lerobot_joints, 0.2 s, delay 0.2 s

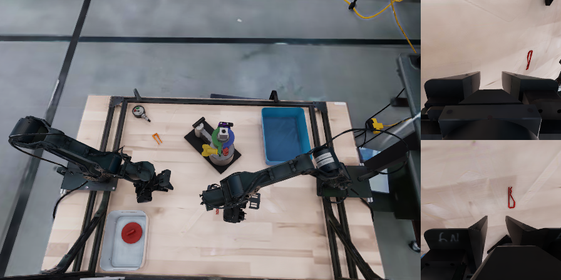R joints 17 124 101 -67 5 -67, -94 -52 77, 8 3 -100, 13 99 4, 31. L joints -9 64 14 4 0 80, -52 187 50, -13 -68 -72, 4 -73 68, 27. Camera -297 23 1031, 42 1 -91, 3 -100 1
{"right_j1.pos": 16.8, "right_j2.pos": 123.6, "right_j3.pos": 101.0, "right_j4.pos": -67.0, "right_j5.pos": 5.0, "right_j6.pos": -67.1, "right_grip.pos": 39, "left_j1.pos": -9.4, "left_j2.pos": 63.9, "left_j3.pos": 14.2, "left_j4.pos": 3.9, "left_j5.pos": 0.1, "left_j6.pos": 79.6, "left_grip.pos": 34}

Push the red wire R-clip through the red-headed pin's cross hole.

{"right_j1.pos": 9.2, "right_j2.pos": 134.7, "right_j3.pos": 112.4, "right_j4.pos": -65.6, "right_j5.pos": -8.7, "right_j6.pos": -81.0, "right_grip.pos": 40, "left_j1.pos": -9.4, "left_j2.pos": 63.9, "left_j3.pos": 14.2, "left_j4.pos": 3.9, "left_j5.pos": 0.1, "left_j6.pos": 79.6, "left_grip.pos": 34}
